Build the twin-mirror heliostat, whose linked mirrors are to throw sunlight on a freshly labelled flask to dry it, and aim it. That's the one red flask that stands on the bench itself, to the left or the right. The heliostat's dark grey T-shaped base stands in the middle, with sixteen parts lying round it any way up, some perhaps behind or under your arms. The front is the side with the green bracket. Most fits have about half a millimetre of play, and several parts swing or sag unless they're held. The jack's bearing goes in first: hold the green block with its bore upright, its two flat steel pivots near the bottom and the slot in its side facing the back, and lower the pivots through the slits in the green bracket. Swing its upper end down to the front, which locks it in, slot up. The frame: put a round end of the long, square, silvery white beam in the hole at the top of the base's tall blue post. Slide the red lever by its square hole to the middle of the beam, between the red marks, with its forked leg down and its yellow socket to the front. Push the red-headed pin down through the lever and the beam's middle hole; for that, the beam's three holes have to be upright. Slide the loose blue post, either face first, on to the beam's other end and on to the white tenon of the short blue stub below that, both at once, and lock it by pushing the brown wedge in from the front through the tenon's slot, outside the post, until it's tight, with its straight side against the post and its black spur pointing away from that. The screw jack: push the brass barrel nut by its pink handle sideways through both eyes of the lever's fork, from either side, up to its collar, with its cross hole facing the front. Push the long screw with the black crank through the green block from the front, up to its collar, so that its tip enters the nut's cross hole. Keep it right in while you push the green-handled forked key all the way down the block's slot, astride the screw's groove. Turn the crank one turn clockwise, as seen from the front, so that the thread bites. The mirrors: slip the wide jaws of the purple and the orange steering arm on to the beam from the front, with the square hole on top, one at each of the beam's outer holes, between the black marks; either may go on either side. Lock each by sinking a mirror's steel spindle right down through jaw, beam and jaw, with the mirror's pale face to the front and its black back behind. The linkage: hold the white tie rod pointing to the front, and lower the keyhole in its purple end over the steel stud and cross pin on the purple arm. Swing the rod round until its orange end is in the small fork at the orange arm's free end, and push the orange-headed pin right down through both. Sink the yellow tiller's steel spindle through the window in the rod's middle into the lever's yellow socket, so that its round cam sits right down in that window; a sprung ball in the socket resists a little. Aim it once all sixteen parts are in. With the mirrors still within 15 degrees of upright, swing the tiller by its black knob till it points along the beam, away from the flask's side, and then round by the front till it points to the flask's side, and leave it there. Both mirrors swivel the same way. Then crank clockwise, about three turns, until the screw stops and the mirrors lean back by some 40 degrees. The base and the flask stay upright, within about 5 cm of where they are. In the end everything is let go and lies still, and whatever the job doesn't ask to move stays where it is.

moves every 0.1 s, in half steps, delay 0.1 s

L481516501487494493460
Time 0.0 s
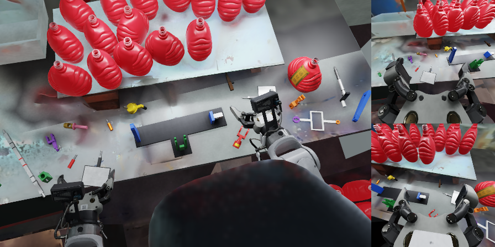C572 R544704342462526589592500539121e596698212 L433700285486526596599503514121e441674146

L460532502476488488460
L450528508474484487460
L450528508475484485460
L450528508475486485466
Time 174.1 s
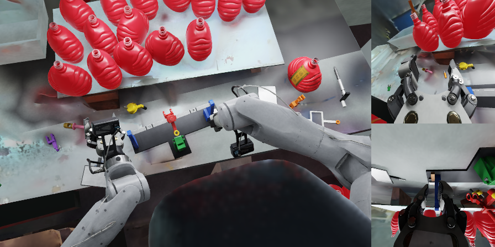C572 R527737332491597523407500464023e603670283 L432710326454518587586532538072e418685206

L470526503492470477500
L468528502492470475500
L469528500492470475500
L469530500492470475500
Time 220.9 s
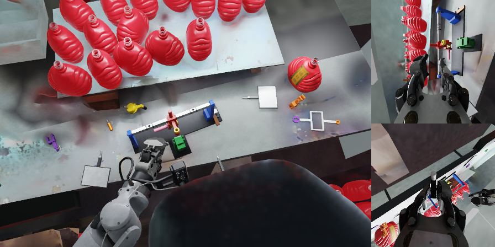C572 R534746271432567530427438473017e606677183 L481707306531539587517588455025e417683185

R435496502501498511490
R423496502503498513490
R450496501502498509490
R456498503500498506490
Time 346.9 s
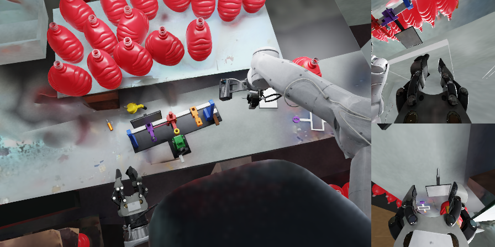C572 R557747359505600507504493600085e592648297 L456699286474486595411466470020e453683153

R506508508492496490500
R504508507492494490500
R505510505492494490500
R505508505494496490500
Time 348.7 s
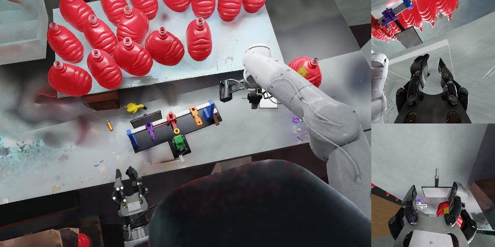C572 R560753361515599500499500600085e579654297 L456699286474486595411466470020e453683153

R504516499
R504510499
R502510501
R502512501
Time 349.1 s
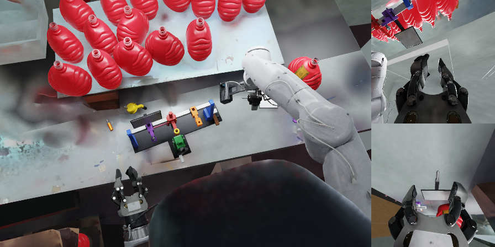C572 R561756361514599500498500600085e577656296 L456699286474486595411466470020e453683153

R502516499
R502510499
R500502500500500500460
R499498502500500500460
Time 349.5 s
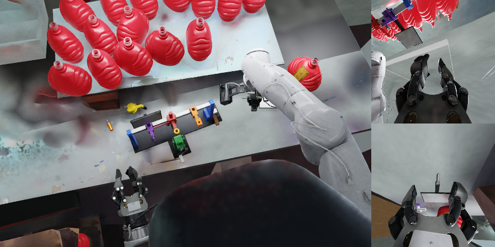C572 R561758361514599500498500600079e575657296 L456699286474486595411466470020e453683153

R501498502500500500460
R500500500500500500460
R500502500500500500460
R500502500500500500472
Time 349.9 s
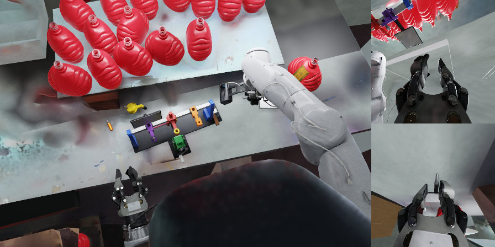C572 R561758361514599500498500600019e574657296 L456699286474486595411466470020e453683153

R502500501500500500490
R502500501500500500491
R500500500500500500491
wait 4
R498468493501506502491 L507472506512506509512
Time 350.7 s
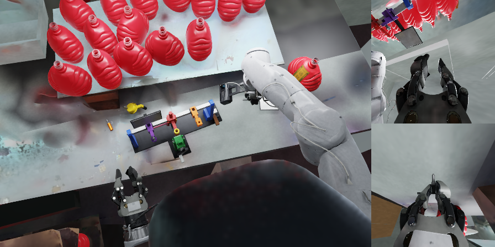C572 R561758361514599500498500600010e576656296 L456699286474486595411466470020e452683153

R493438488503510505491 L513444512522512518512
R484422483504522516491 L514432516527514522508
R479428476507530520491 L516430517529514522500
R478434467505532520491 L516430517529516522500
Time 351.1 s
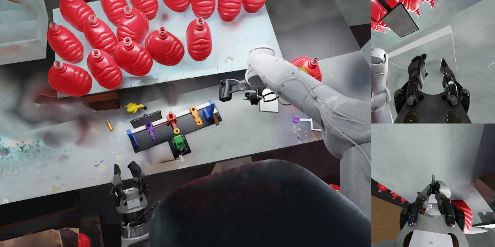C572 R558749357509600500510499599010e589650297 L459688288484469594413460472032e449684156

R478436467505532520491 L516430517527516522500
R477440471507532522491 L514430516527514522500e477514531
R478444474507532522491 L516430517529514522500e478516538
R479450476505532522491 L514438516529514522500
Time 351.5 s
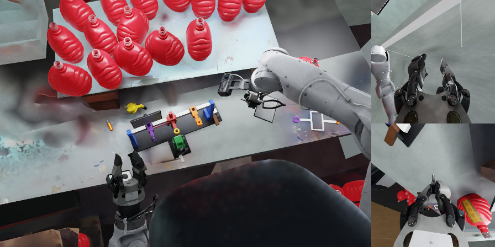C572 R553738350495600504534498594010e605644293 L462673291500449586416453472032e443687162

R477452477504530524491 L514442516529514524500
R478454480505530526491 L514448516527514524500
R480456482505530526491 L516450517526514526500
R482460483504530526491 L516456517526514526500
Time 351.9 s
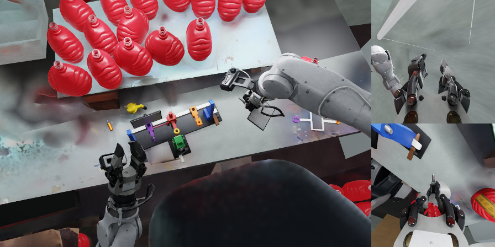C572 R548729345479597509554503584010e616642288 L466661294518434573422445470032e438690172

R482464483504530526491 L514458516528514526500
R483466485504530526491e541510461 L514462518528512526500
R484468483504528526491e539512461 L514462518526512526500
R484468483503528528491 L514466516526512526500
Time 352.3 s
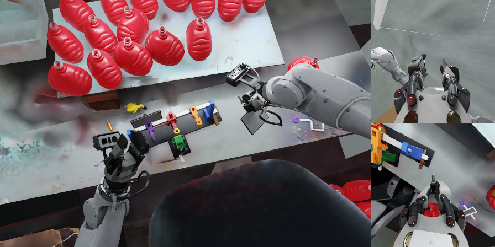C572 R544723342465592518569513571010e624643281 L470653296537426556429438466032e432692184

R484470483501528527491 L514466516526512526500
R485470486501528527491 L514470518526512526500
R485470488503528528491 L514470516526512527500
R487472488504526526491 L516474517526512527500
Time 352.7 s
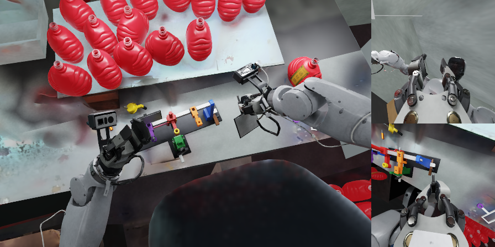C572 R540717339452583528579527556010e631643274 L473647299555426538437433460032e428691197

R487474486501526527491 L516476517526512527500
R487474488501526529491 L516478519526510527500
R489476489501526527491 L516476519526510527500
R487478488503526528491 L516478517526510527500
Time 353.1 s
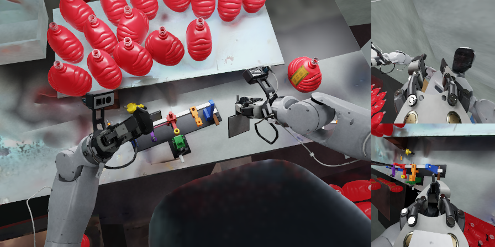C572 R537711337442571539581543541010e635643268 L476642302572433519448430452032e424687212

R485478488503524528491 L516480517524510527500
R487480488501524529491 L516484517523508529500e474454566
R486478490501524529491 L516484517525508529500e471448565
R487478488501524529491 L514488516525508529500
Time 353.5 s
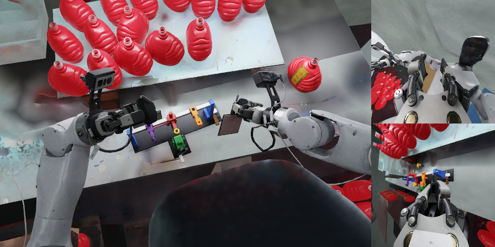C572 R534707335437558552576559527010e638643264 L480639305585447503458429443032e421680225

R483478487500522531491 L514488518523508529500
R483480487498522531491 L516490519523508531500
R485482488498522531491 L516490517525506531500e480434553
R481482487498520531491 L516492517523506529500e469422546
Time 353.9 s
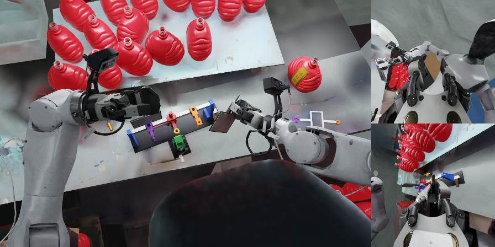C572 R531702334436543564565575514010e638645262 L483637307594468490470432433032e418670237

R481484487496520532491 L514500516522506533500
R478484488496520532491 L514502516522504535500
R478484488498518532491 L512502516522504533500
R476484488497518534491e487540503 L512504516522504533500
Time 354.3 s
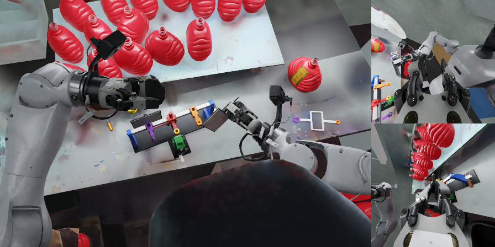C572 R528698332438529573547588505010e637649263 L487637310598491483481439423032e413654245

R480486489495518534491e484544500 L514508518520502534500
R480484489495518534491 L514510518522502535500
R480484491495518534491 L514512516522502533500
R477482492495516536491 L514514516522500533500
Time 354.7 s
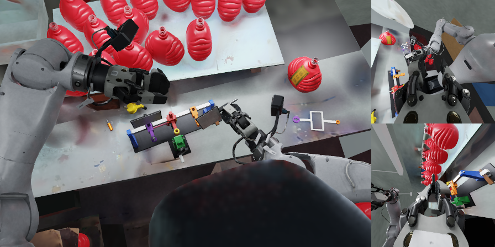C572 R525694331444516581525597498010e633656264 L489639314597517482493449414032e412641250

R477482492495516536491 L514516516520500532500
R479482494495516536491 L517518513520500532500
R477482494495512536491 L517520513520500532500
R480482497495512536491 L517524513520498532500e501454504
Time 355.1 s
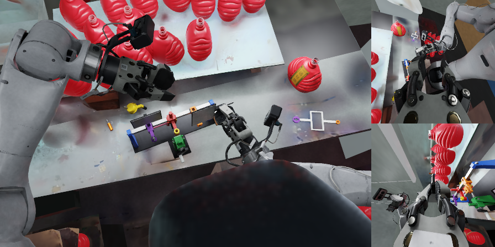C572 R522691329451506587498600492010e628664265 L492644317590542487505462408032e414634252

R480482499495512536491 L517526515520498532500e499452502
R478482498492510537491 L511534513522498535500
R480482499492510537491 L513536514520496534500
R482482499492510537491e468544487 L518536511519496532500
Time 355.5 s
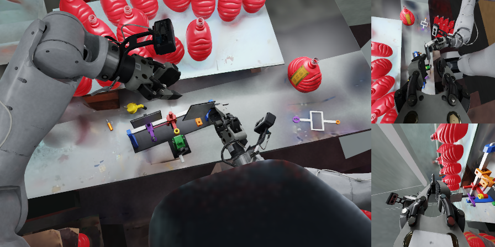C572 R519688329458499591472595488010e622672265 L495650321577564497515478403032e414626253

R480484499494508540491e467544485 L517534513520496532500
R480484499492506539491 L517536513520496532500e511472507
R480486499492504537491 L518534511520498532500e514470508
R481482501492504539491 L509522504511500521500
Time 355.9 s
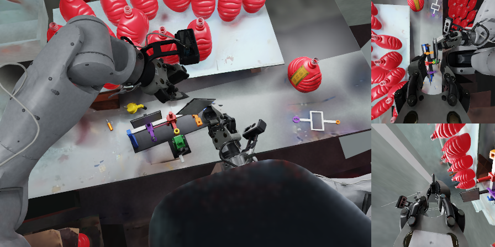C572 R515685328464493593446583485010e616680263 L498658324560579511522497402032e416623254

R481486503492502539491 L507506498503502505500
R479484503494502538491e467542469
R481484503492504537491e464546457
R491494502493504525491
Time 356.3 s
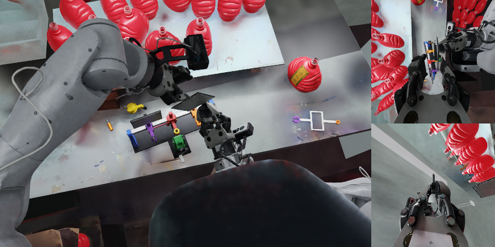C572 R511682328468489594426565482010e610685261 L499659325556582513521501402032e417621255

R491492502495502519491 Le499488498
R491492504494502523491 Le499486498
R489488501495502526491e472532457
R489488501496502524491e469538444
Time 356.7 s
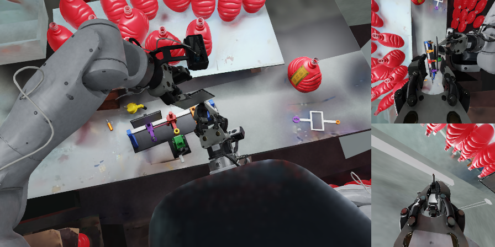C572 R509681328471488595416551481010e606690257 L499659325556582513521501402032e416620255

R493496502493504527491
R491494504495502528491
R493492502498502514491e479516476
R497494503e488512476
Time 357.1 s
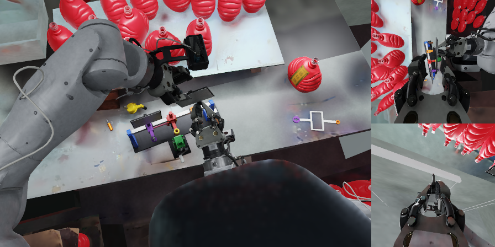C572 R507680328474487596409535480010e601695250 L499659325556582513521501402032e416620255

R503498503
R501498502
R501496502
R501496502
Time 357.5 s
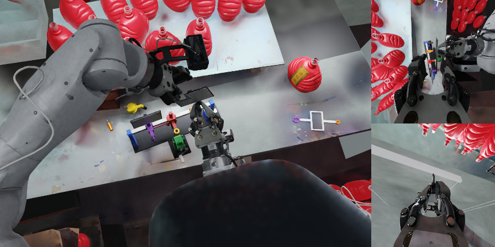C572 R507680328475487596408534481010e599696248 L499659325556582513521501402032e417620255

R501496502
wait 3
L508512502496500501500
L514522502494502500500
L514522502494502500500
L510520503
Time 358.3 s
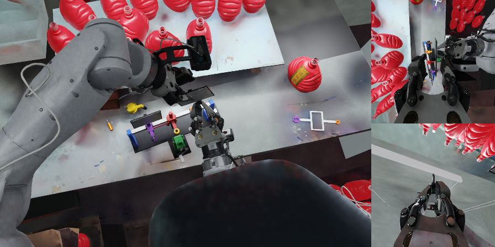C572 R507679328475487596408534481010e599696248 L500662325556582510520499402032e418620256

L510516503
L510518503
L506510502
L504510501
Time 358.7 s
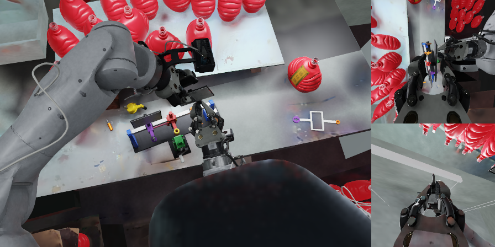C572 R507679328475487596408534481010e599696248 L502664325556582509520498402032e420621257

L505512503
L510516503498500501500
L508512502
L501506502498500499468
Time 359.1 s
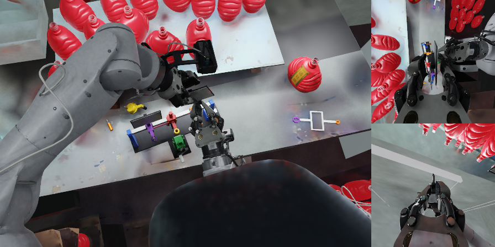C572 R507679328475487596408534481010e599696248 L504666325556583509520497402032e420622258

L499504502500498500468
L499502502500498500480
L500502500500500500487
L500502500500500500487
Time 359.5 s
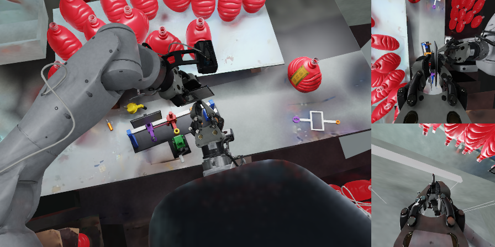C572 R507679329475487596408534481010e599696248 L504667325556583509520497402014e421622258

L500502500500500500487
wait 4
R498500499500500500514
R498500499500500500512
R500500500500500500509
hold
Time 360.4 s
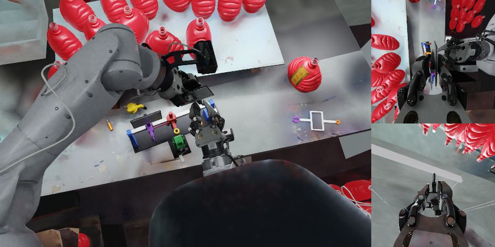C572 R507679329475486596408534481020e599696247 L504667325556583509520497402014e421623258

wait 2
R506504479
R511506457
R526514449e523506428
R542516451e535500416
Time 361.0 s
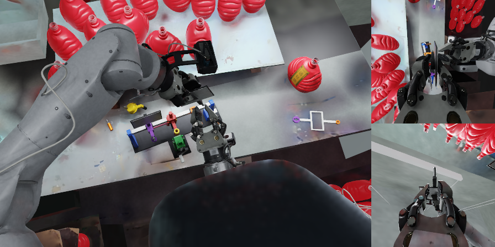C572 R509678324475485595408535481020e601696244 L504667325556583509520497402014e421623258

R563514481 L501520511499496510490
R571506506 L503542521497492518490
R566498515e550476468 L505544522498492516490
R564496515e545478454 L504550526497490518490
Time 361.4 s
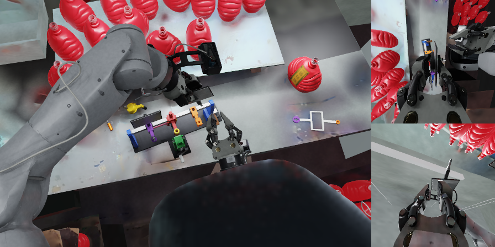C572 R519679321474486596408534480020e611693236 L504672327549587509523497403014e425623260

R572504517 L502562532496488522490
R566500515 L505560528494490521490
R560498514e538472465 L502552523495492517490
R552498514e523480450 L503544521498492516490
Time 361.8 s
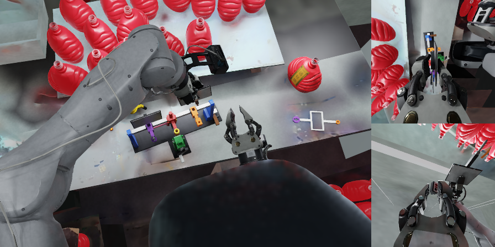C572 R531677324474486596408534480020e620688231 L505683333536593510530498405014e434624265

R551504511 L501538519498492514490
R539502508 L502530515499494510490
R530502506e507492465 L499524512500494508490e527492507
R518504503e490504458 L498522508498496506490e519490505
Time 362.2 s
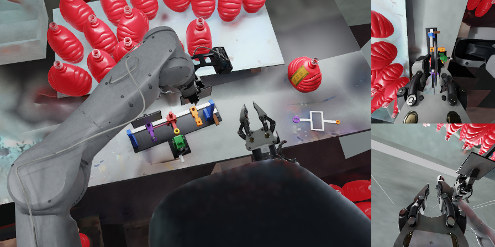C572 R539676326474486596408534480020e624684225 L506691336527596510535500406014e441625267

R512508501 L496516507
R504506501 L497514505
R502504501 L499514504
R502504501e486508474 L499516504499500502490
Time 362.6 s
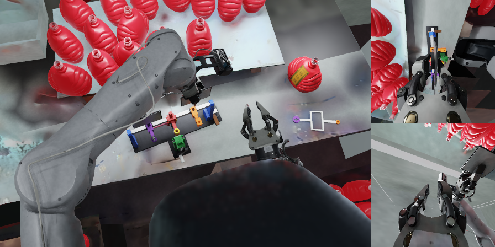C572 R541677326475486596408534481020e622685221 L506694337525596510536500407014e444625267

R502504501e483510471 L499516504
R506504500 L497510503
L497504503
L497500503
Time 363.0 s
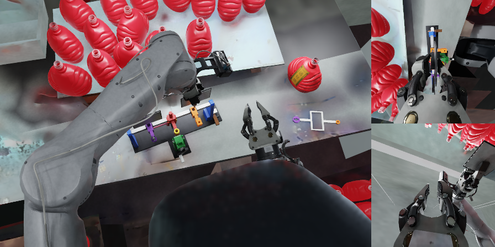C572 R541677326475486596408534481020e620686218 L506696337525596510536500407014e445626268

hold
hold
hold
hold
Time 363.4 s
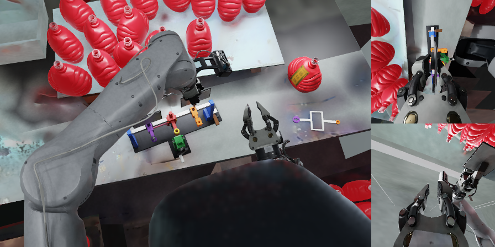C572 R541677326475487596408534481020e620686218 L506696337525596510536500407014e445626268

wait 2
L498506501498500501490
L498512501493500502490
L500512500493500502490
L502512501
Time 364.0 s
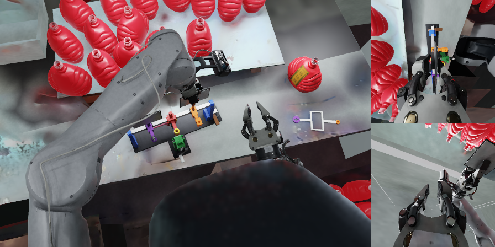C572 R541677326475487596408534481020e620686217 L505698338524597507535498407014e447627268

L500512500
L500512500
L500512500
L501514498
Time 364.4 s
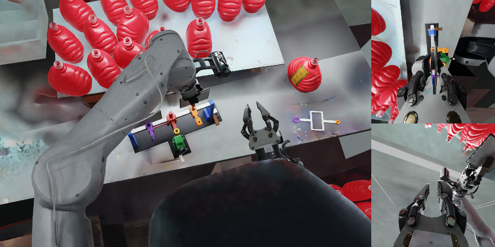C572 R541677326475487596408534481020e620686217 L505700338523597507536498407014e448628268

L501512498
L501512498e508496502
L500514500e510496503
L498510501
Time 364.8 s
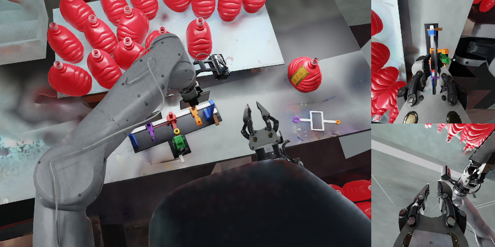C572 R541677326475487596408534481020e620686217 L505703337524597506536498407014e449628268

L500510500
L500514500
L501514498
L501512498
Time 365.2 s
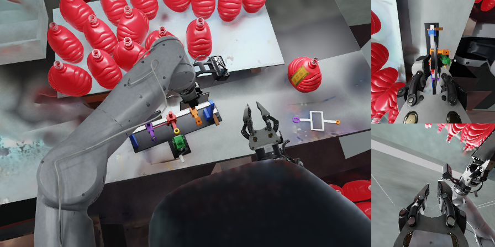C572 R541677326475487596408534481020e620686217 L505705338523597507536498407014e449629268

L499514498498500501490
L499512498
L500504500
L502500501
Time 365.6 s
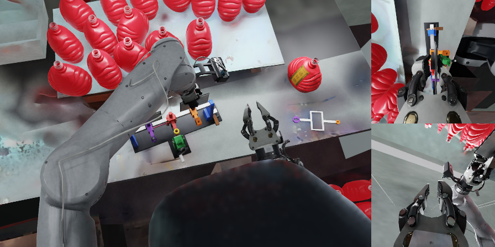C572 R541677326475487596408534481020e620686217 L505707338523597506536497407014e450630268

hold
hold
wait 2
L500500500501500498514
L500500500501500498514
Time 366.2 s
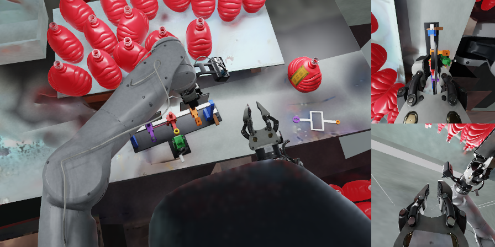C572 R541677326475487596408534481020e620686217 L505707338523597506536497407014e451630268

L498500499500500500512
hold
hold
hold
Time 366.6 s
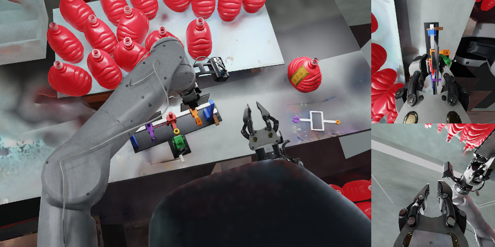C572 R541677326475487596408534481020e620686217 L505707338523597506536497407026e450630268

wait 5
R523520506487502503500 L494476498
R546540512476506504500 L488452497
R539532508484506500500 L490456499
R537532508484506500500e504492478 L478456496
R545542510477508502500e502490476 L466450489
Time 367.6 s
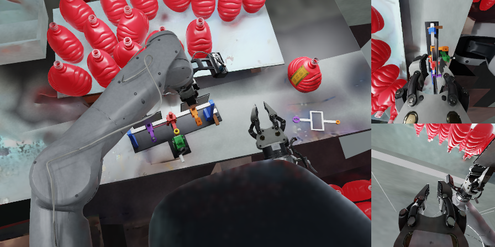C572 R548683328478498598407530480020e623683215 L503700337523597506535497407026e446626268

R553544510474510504500 L459442491
R549540509477508502500 L456446488
R549540511477508500500 L452448487
R549540511477508502500 L448448486
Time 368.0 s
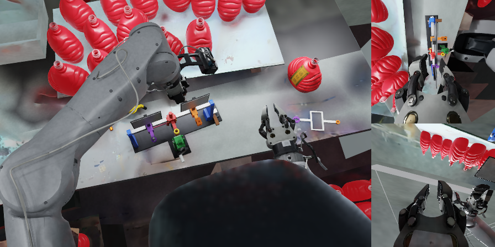C572 R558692330484515598405525481020e624681212 L494689334523597506536497407026e438620265

R533526507485504502500 L468464489e471462484
R533524507485504500500 L467464491e475460483
R541536509479506501500 L454458488
R548540513479508501500e499500496 L441448487
